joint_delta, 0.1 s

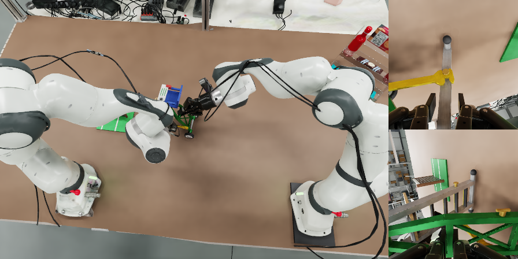R joints 26 34 28 -114 92 143 -42, 329 90 132, -26 85 -46, -6 -49 -87, 11. L joints -36 6 -30 -149 83 132 56, 306 174 111, 73 10 -68, 12 96 26, 36. Camera -186 -4 1162, 39 2 -92, 8 -100 1

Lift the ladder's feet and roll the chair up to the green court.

R500500500500500500500490 L497500503500500500500499
